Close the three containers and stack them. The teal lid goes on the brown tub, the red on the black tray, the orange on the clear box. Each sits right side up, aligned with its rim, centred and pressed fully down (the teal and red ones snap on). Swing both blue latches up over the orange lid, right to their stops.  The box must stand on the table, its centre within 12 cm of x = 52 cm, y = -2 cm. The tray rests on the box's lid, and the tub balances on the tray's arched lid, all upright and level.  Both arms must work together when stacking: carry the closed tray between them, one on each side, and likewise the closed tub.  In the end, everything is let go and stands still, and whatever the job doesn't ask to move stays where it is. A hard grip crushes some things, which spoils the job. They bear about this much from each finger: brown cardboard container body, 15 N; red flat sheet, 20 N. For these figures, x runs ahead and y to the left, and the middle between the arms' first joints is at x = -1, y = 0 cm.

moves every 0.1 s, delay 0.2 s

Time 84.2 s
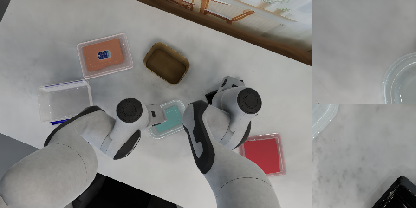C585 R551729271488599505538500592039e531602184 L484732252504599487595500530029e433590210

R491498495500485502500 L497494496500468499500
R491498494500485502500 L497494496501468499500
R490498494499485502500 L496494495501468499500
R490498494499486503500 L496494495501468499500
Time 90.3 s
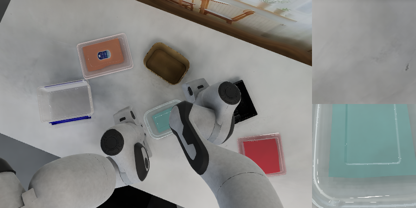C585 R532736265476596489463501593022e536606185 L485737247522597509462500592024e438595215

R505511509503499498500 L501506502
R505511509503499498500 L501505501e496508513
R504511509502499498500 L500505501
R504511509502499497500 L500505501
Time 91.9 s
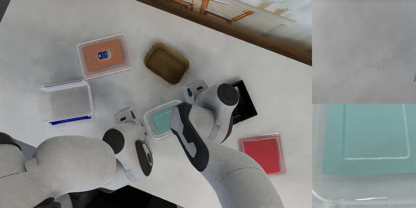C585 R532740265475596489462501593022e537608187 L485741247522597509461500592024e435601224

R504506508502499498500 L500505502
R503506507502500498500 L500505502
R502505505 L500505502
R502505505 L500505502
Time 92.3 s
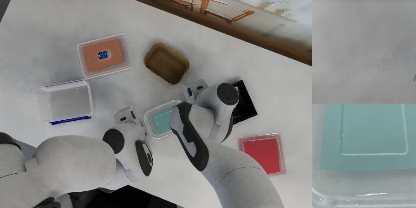C585 R532740266476597490461501592021e537609187 L485741247522597509461500592024e435601224

R502505505 L500505502
R502505505 L500505502
R502505505 L500505502
R502505505 L500505502
R502505505 L500505502
R502505505 L500505502
R502505505 L500505502
R502505505 L500505502
R502502505 L500502502
R502500506 L499499502
R501499505 L501498502
R500498504 L502497503
R496499501 L504498504e509495487
R494500498 L507499505e510496488
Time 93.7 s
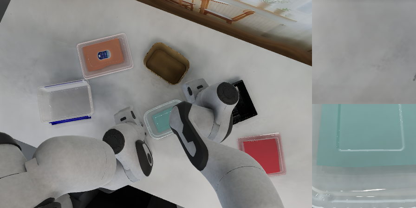C585 R532740267477597491461500592021e537609188 L485741247522597509462500592024e436600223

R494500498 L507499505
R496500498 L507499505e504498495
R497500497 L506499505e500499498
R499500497 L506499505498498498500e499500501
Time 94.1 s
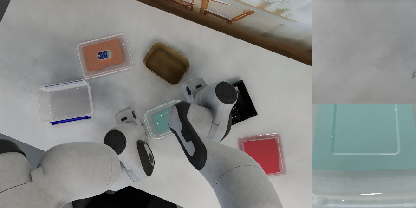C585 R531740268477597491461500592021e537609188 L485741247520597510463498593024e439600220

R500500500500500500500 L500500500500500500500
hold
hold
hold
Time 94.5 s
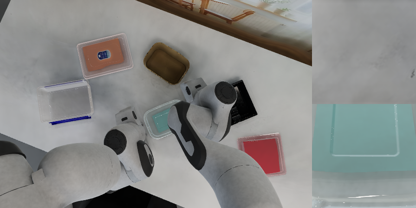C585 R531740268477597491461500592021e537609188 L485741247520597510464498593024e439599220

R502499501 L500498501
R504498503 L500497501499499499500
R505497503 L500495502499498498500e494496500
R506495502 L500494502499498498500
R504496500 L500494502499498498500
R503497498 L500495501499498498500
R502497497 L501495498
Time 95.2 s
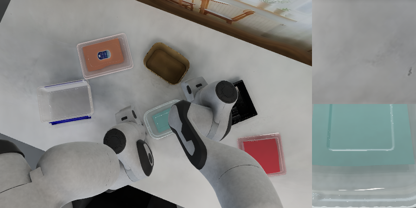C585 R532740269478597492461499592021e537609188 L485740248521597510463499593024e438599221

R502497497 L501495497e498495495
R501497497 L500496497e500495494
R501497497 L498496496
R501497497 L495496495
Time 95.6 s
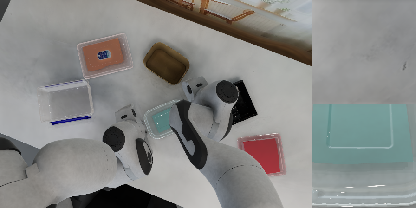C585 R532740269478597492461499592021e537609188 L487740249523597509463500593024e437600222

R501497497 L494496496
R501497497 L494496496
R501497497 L494496497
R500497498 L494496497
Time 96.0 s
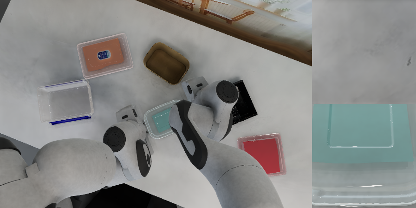C585 R533740269477597491461499592021e537609188 L487740249523597509463500593024e437600222

R500497499 L494495497
R499497500 L494496497
R498497500 L494496497
R498498500 L494496497
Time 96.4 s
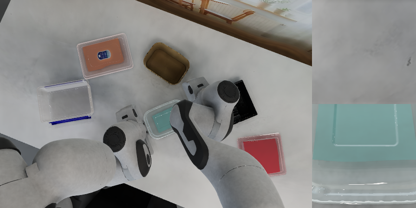C585 R533740268477597491461500592021e537609188 L487740249523597509463500593024e437600222

R499498499 L494496497
L494496496
L495495497
L496494498e502494491
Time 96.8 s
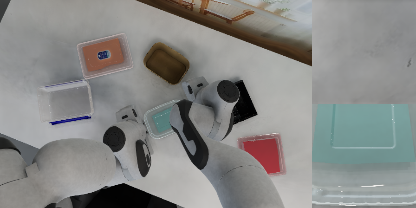C585 R533739269477597491460500592021e537609188 L486740248523597509462501593024e436600222

L497494499
L497494500
R499500497 L497493500e502491488
R498501496 L497492500e503490486
R496502495500501499500 L496491499
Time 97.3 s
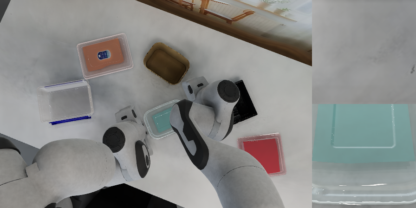C585 R533739269477597491461500592021e537609188 L486741248523597509462501593024e436600222

R495502493 L497491499500499501500e506489482
R494502493 L499491499e508490481
R493502493 L503491498
R494502495 L505491498
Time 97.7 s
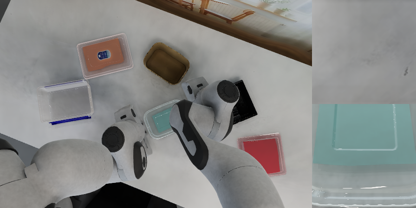C585 R532739268477597490460500592021e537609188 L485741249522597509461500592024e437599221

R495501496 L507492500
R497501498501503499500 L506492501
R498501498501503498500 L504493502
R498501499501503498500 L504493501
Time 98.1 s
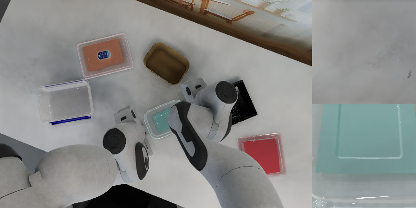C585 R531740267477597489460500592021e537609188 L485740248521597510461499592024e438598219

R498501499501503498500 L504493501
R498501498501503498500 L504493500
R498501498501503499500 L505493500
R498501498501503499500 L505493500
R498501498501503499500 L505493500
R498501498501503499500 L504493500
R498501498501503499500 L504493500
R498501499502502499500 L504493501
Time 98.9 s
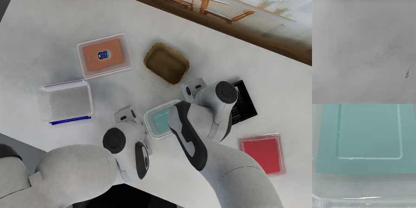C585 R531740267477597489460501592021e537608187 L485740248521597510461499592024e438598219

L503494500
L503495500
L503495500
L503495500
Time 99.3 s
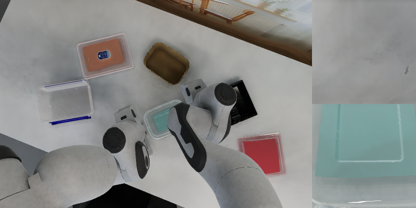C585 R531740266477597491461500592021e537608187 L485740248521597509461500592024e438598218

L503495500
L503495500
L503495500
L502495500
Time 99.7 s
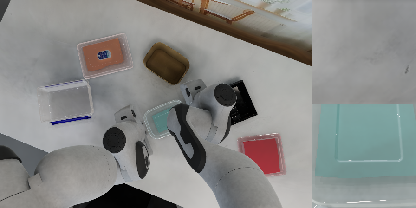C585 R531740266477597491462499592021e537608187 L486740248521597509461500592024e439598218

L502496500
L501496500
L501497500
L501497500
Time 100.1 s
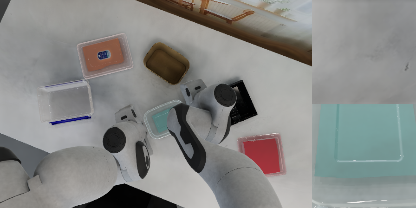C585 R531740267477597491462499592021e537608187 L486739248522597509461500592024e439597218

L501497500
L501497500
L501497500
L501497500
L501498500
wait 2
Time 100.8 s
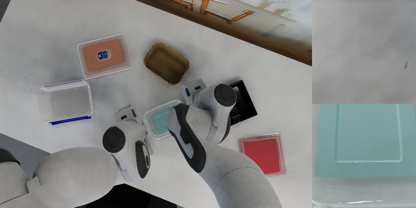C585 R531740267477597491462499592021e537608187 L486738248522597509461500592024e438597217

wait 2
R501496500 L500497500
R500492500 L500494500
R501486501 L499488499
R502482500 L498482498
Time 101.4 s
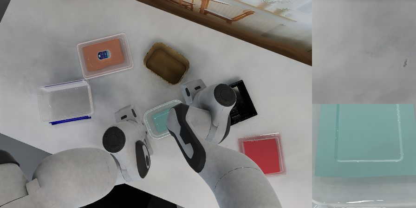C585 R531739267477597492462499592021e536607187 L486738249522597509462500592024e439596215

R503480500 L496480496
R503479498 L492478494
R501484497 L491484493
R500489496497500502500 L491490493
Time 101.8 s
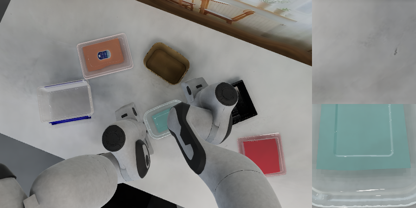C585 R532735268479598493462498592021e535606186 L487734249523597509463500593024e439593210

R499494495497500502500 L492495494
R498497495497500502500 L493499495
R498498495498501502500 L494500495
R498498495498500502500 L495501495
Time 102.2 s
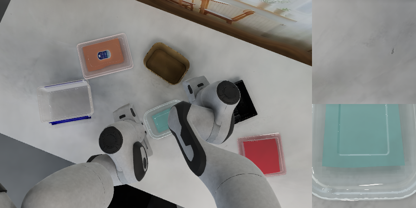C585 R533733268480598493462499592021e535604185 L486731249523597509462500593024e438591207

R498497496498500502500 L495501495
R498497496498500502500 L495500496
R498497497498500502500 L495500496
R498497497498500502500 L496500496
R498497497498500502500 L496500496
R498497497498500502500 L496500496
R498497497498500502500 L496500496
R498497497 L495500496
R499497498 L495500497
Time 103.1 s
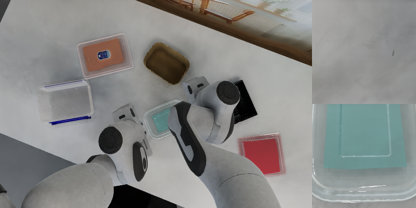C585 R532733268479598492462500592021e535604185 L486731249523597509462500593024e438590206

R500498499 L496500498
L498500499
hold
hold
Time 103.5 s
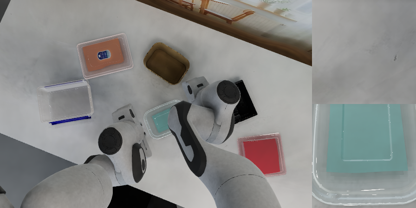C585 R532732267479597491462500592021e535604184 L485731248522597509462500592024e438590206

hold
hold
hold
hold
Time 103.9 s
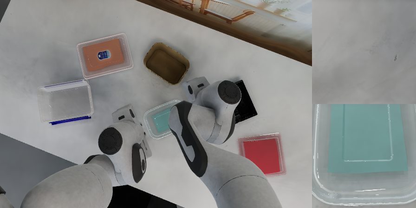C585 R532732267478597491462500593021e535604184 L485731248522597509462500592024e438590206

hold
hold
hold
R501505501 L500505501
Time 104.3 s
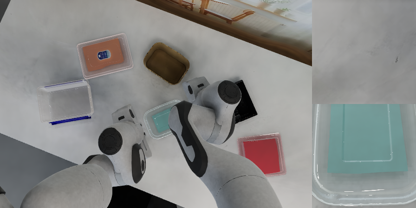C585 R532732267478597491462500593021e535604184 L485731248522597509461501592024e438590207

R502508502 L500511501
R502508502 L500511501
R502512502 L500516501
R502515502 L500519501
R503517503 L502520501
R504518504 L503520502
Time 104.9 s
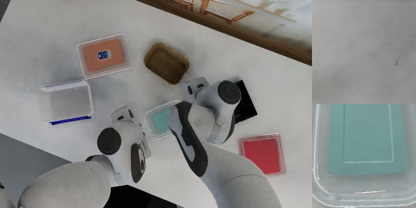C585 R532733267478597490462501593021e536604184 L484733247522597509461501592024e437591209

R505516506 L505518504
R505516507 L506518504
R505516509 L506518504
R504515509503499499500 L507517504
